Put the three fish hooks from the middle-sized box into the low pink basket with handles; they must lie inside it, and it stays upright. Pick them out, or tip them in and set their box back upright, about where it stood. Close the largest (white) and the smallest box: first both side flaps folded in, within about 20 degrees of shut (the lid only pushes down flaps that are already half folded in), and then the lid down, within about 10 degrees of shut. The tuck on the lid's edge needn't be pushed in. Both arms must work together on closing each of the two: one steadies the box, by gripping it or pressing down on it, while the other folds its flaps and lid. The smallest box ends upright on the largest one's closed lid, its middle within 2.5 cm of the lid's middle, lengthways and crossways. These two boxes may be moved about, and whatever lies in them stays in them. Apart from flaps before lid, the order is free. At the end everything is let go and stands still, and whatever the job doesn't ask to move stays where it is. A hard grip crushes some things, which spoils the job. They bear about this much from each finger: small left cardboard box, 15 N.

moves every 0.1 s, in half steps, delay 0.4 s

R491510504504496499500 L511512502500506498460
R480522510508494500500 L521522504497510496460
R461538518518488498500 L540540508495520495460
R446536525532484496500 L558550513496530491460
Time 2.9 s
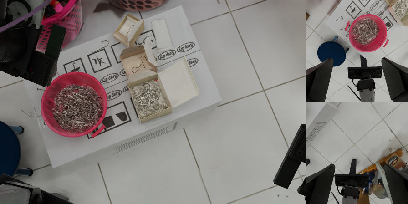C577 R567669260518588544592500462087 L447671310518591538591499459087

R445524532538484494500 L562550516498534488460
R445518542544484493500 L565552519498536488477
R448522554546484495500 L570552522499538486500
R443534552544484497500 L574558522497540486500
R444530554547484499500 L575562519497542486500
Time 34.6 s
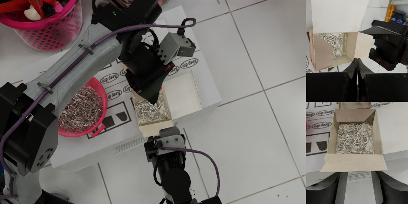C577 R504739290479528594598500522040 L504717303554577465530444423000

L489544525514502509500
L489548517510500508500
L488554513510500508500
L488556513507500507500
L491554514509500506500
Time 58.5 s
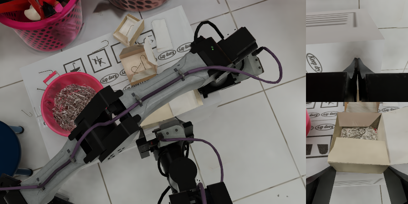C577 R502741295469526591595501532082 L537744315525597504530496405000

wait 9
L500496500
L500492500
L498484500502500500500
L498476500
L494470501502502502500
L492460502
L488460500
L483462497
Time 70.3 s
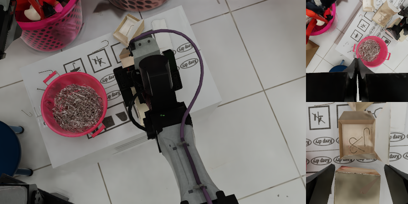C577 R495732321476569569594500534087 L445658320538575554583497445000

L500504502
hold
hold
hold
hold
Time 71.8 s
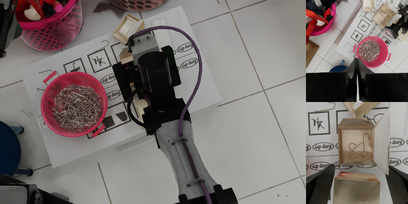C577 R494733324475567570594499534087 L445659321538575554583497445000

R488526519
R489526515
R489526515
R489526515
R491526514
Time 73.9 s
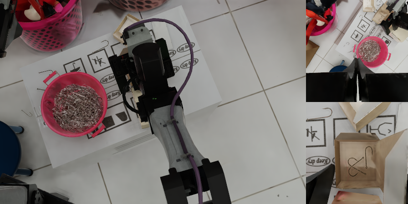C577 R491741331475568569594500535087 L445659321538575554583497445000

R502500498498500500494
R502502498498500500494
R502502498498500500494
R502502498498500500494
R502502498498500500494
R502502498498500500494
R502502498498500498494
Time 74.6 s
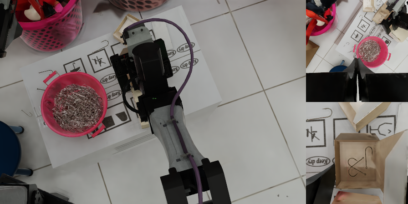C577 R491740331475568569594500535077 L445659321538575554583497445000

R502502498498500498495
R501502496498500498495
R501500496498500498507
R501496496
R501482496
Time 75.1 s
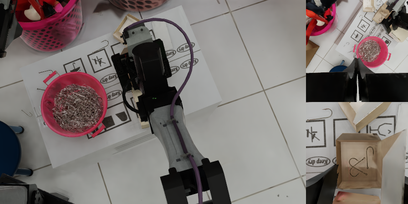C577 R491740331475568569594500535072 L445659321538575554583497445000

R502470498
R501448496
R502428498504500501500
R501404496506498499500
R501382496508498498500
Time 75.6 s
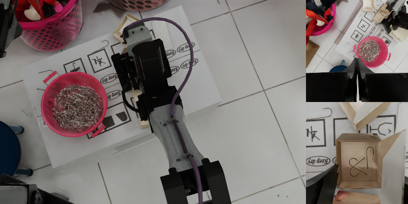C577 R491740331475569568594500535072 L445659321538575554583497445000

R500366502514492489500
R498366502518486480500
R498382498520478467500
R499398494520474459500
R502406491521472453500
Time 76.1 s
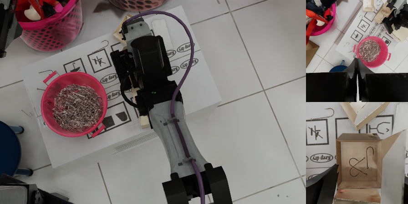C577 R491734330476571566594500535072 L445659321538575554583497445000

R505404493522472450500
R502402491528472449500
R498400490533472450500
R491402487535472452500
R489406486537474452500
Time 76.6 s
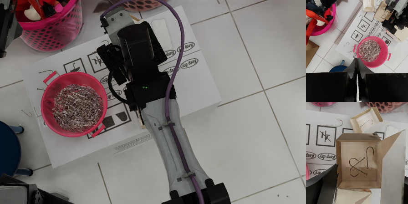C577 R488721332476570567586483548072 L445659321538575554583497445000

R489414486537474452500
R491420486537476454500
R489424484542476455500
R487422484544476456500
R480418484549476459500
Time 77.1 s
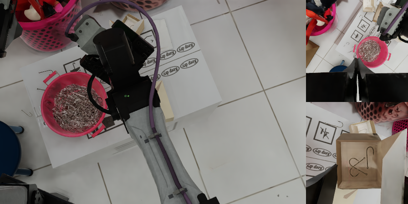C577 R483712330480566572567456559072 L445659321538575554583497445000

R474412483554474464500
R472412483555476468500
R474412485554478473500
R482412491549484478500
R488416492543488483500
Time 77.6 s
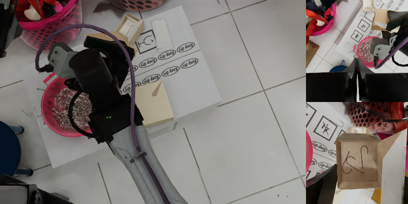C577 R477709325481561577540433562072 L445659321538575554583497445000

R494418493540492486500
R496424491536494488500
R496426489535494491500
R498430488533496493500
R500430488531496494500
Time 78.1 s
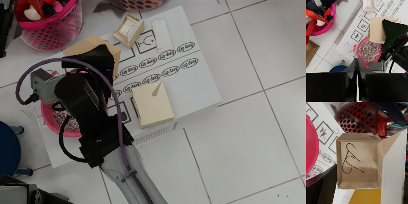C577 R470705322476550583518418554072 L445659321538575554583497445000

R500430488531496494500
R502432489528498496500
R507434493524500499500
R511438494523502501500
R515440493521504504500
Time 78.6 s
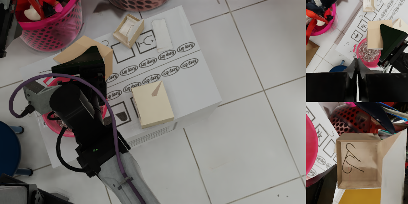C577 R467704321474544586509413548072 L445659321538575554583497445000

R515442493519504504500
R515442493519504504500
R511446496517504505500
R506460499513504503500
R502484500506502501500
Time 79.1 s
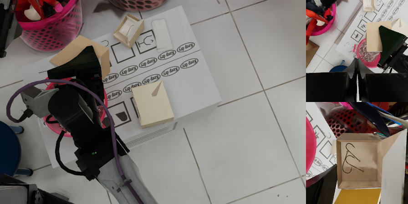C577 R466702320472541587505410544072 L445659321538575554583497445000

R500504500
R500512498
R500510498
R500510500
R500508500
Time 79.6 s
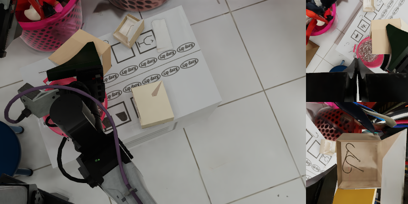C577 R467694320473532591508407536072 L445659321538575554583497445000

R500508500
R500508500
R498508500
R500508500
R500508500
R498508500
R500506500
R500506500
R500506500
R500506500
R500506500
R500506500
R495506497502496498500
R490506492505494495500
R478504484516488491500
R465490479526482488500
R454476477538476486500
R452460477544474487500
R453452479551472488500
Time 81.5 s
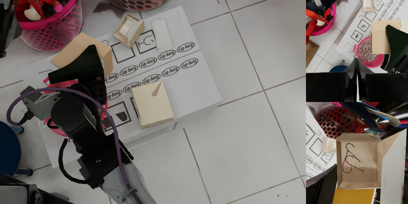C577 R468697319474534590505407537072 L445659321538575554583497445000

R455450481551472490500
R463450489542478495500
R467456490542476495500
R471466490544474495500
R475480487545470491500
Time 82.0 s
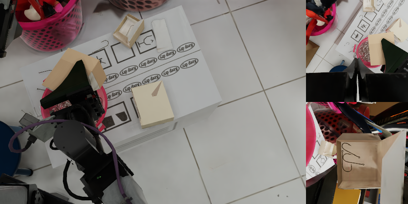C577 R463700313465525590488403522072 L445659321538575554583497445000

R477482488547468490500
R481472488552468493500
R488466490555468497500
R489464486557468499500
R490464482557466499500
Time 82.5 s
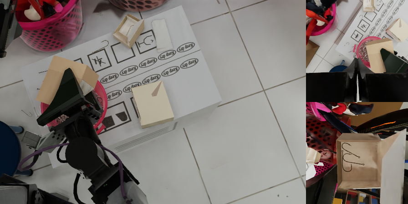C577 R458698310453509588479402499072 L445659321538575554583497445000

R490462480553470499500
R492460479547472501500
R492462479537480503500
R494468483527484503500
R495476487519490502500
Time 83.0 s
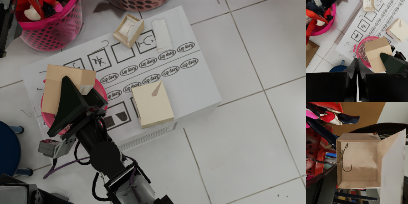C577 R457699309439492579475407472072 L445659321538575554583497445000

R498486492513494502500
R501492496509496502500
R502496498507496503500
hold
hold
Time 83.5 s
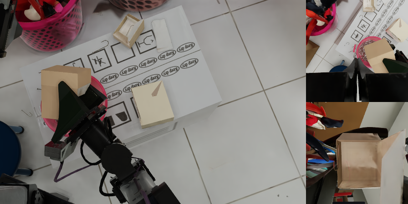C577 R456695307432481571479413456072 L445659321538575554583497445000

R500496498
R500494498
R502494498
R502494500
R502494500
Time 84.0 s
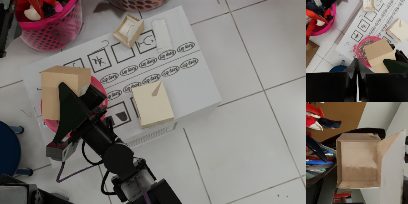C577 R456695307431479569480414453072 L445659321538575554583497445000

R502494500
R502494500
R502492500
R502492500
R502492498
R502492498
R502492498
R502492498
R502492498
R502492498
R502492498
R502492500
R502494500
R502494498
R502492500
R502492500
R502488500 L500500500500500500540
R502482500500502502500 L500500500500500500540
R500476502493506504500 L500500500500500500540
R501470504484510503500 L500500500500500500540
R500470510473518506500 L500500500500500500540
R499486516456524505500 L500500500500500500525
R493522524439526502500 L500500500500500500507
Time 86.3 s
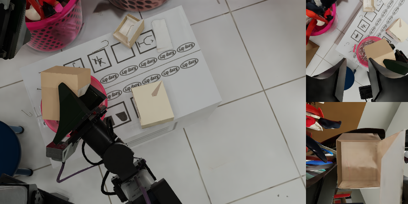C577 R456695307431479569480414453072 L445659321538575554583497445041

R493548534428528498500
R498556539426530499500
R503556536424532499500
R509556533427532501500
R516554527427532503500
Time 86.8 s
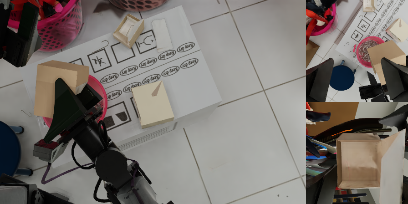C577 R457684306439476576485410460072 L445659321538575554583497445086

R528554527427532505500
R538554527430532506500
R546550525430532508500
R552548524432532508500
R563546520433532510500
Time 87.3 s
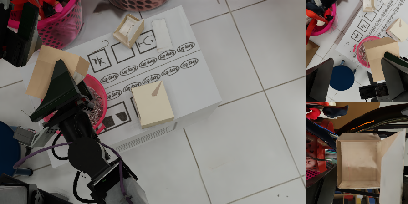C577 R457685313452495588491401490072 L445659321538575554583497445086

R572546514433532512500
R576554503433532514500
R578556492436532517500
R580556482439530519500
R581554475439530521500
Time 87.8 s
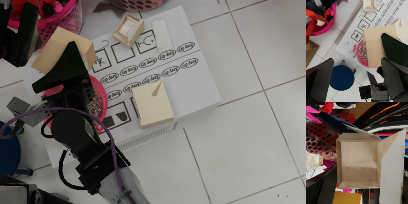C577 R461687320464515592505402518072 L445659321538575554583497445086

R580548471441528522500
R573538469442528524500
R570536461444526528500
R564536452445524530500
R561540440445522532500 L502504500
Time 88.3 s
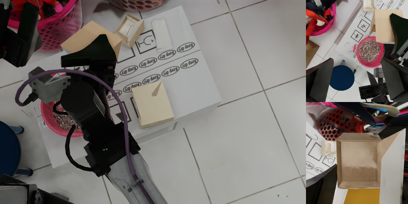C577 R473695325476534591526412539072 L445659321538575554583497445086

R560538433448522533500 L504506501
R556532427450524537500 L520526510
R555532421451524539500 L539540519
R549538421452520534500 L552550526506498499500
R542550418451518528500 L557542531512494498500
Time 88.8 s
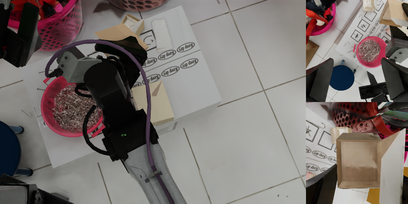C577 R485700325483547586550429549072 L445659321538575554583497445086

R538560415450514525500 L554530536518492498500
R528558419454510516500 L539508533520492496500
R528556417457510517500 L540510537520490496500
R525552415459512519500 L543516538519490494500
R529554412458514523500 L554532536515492495500
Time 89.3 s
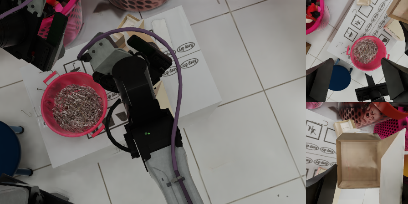C577 R493699323482552584572449547072 L453674322538580546582494443086

R525546421461512518500 L543518532515494495500
R520548420463512520500 L543516538515492495500
R516550417464512522500 L547524541515492495500
R517556413464514524500 L557544541511492496500
R514540428470512521500 L548538537507494496500
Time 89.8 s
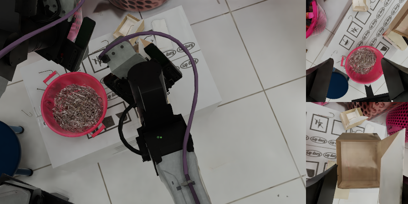C577 R497705318480557580581464546072 L462685325537580547582496443086

R513534432474512522500 L547540541507492496500
R511530434474512524500 L550540545509492496500
R514536430475512526500 L558552543509492496500
R509530437475510519500 L548542537507494496500
R506524442477508517500 L549540539507492494500
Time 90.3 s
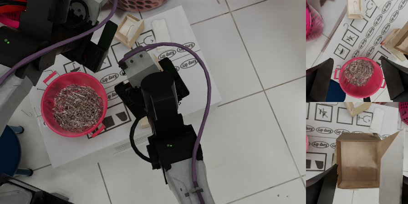C577 R500712311478562576588478543072 L470693329537579549582497443086

R501520447477506515500 L552540542509492494500
R505522446476506513500 L562550542509494494500
R506520448478504511500 L552544532507494496500
R504518450479502506500 L548544537507494496500
R502516453478502504500 L548544545509492494500
